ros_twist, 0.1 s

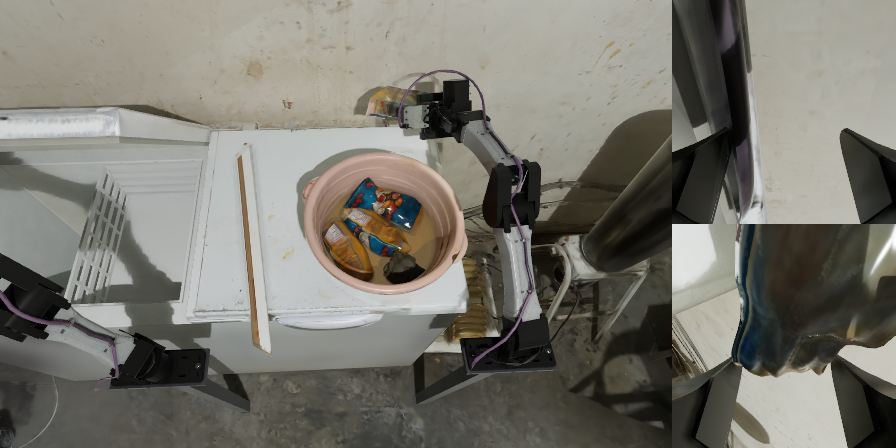R 682 -337 450, 76 13 -64, 64 5 77, 73. L 340 769 810, 96 28 -6, 7 0 100, 87. Camera -172 21 1338, 48 -3 -88, -4 -100 1

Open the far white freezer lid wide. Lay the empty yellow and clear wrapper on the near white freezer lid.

right_twist: {linear: {x: -0.009, y: -0.006, z: -0.129}, angular: {x: -0.03, y: 0.20, z: -0.01}}
right_gripper: {position: 0.032}
left_twist: {linear: {x: -0.102, y: -0.016, z: -0.034}, angular: {x: 0.04, y: 0.03, z: 0.04}}
left_gripper: {position: 0.087}
